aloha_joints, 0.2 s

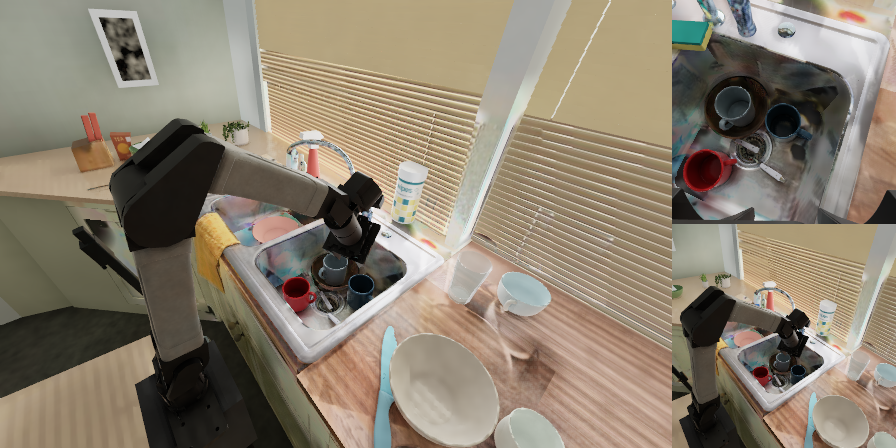R joints 0 99 66 -23 -12 -17, 402 25 139, 55 21 -81, 36 -93 0, 56. Camera 47 -316 611, 53 60 -59, 77 -64 5
[0.005, 1.730, 1.158, -0.401, -0.212, -0.297, 0.76]

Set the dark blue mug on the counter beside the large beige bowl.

[0.026, 1.908, 1.235, -0.375, -0.287, -0.447, 0.66]
